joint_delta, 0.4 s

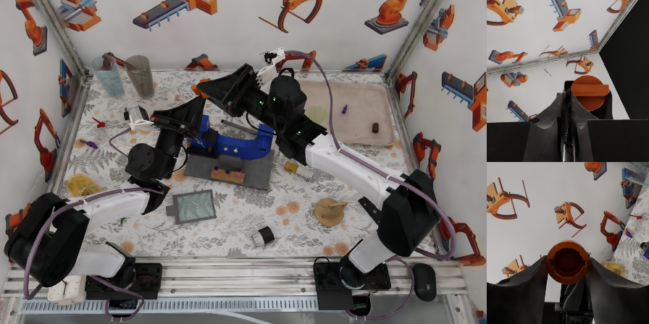R joints 41 89 72 21 -11 68, 342 71 375, 62 78 5, 33 -21 -92, 42. L joints -33 77 29 70 -12 -90, 338 95 342, 88 -29 37, -31 23 92, 6. Camera -172 7 954, 49 -2 -87, -1 -100 2

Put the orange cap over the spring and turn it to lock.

R500505499482508494458 L501496499504500498494
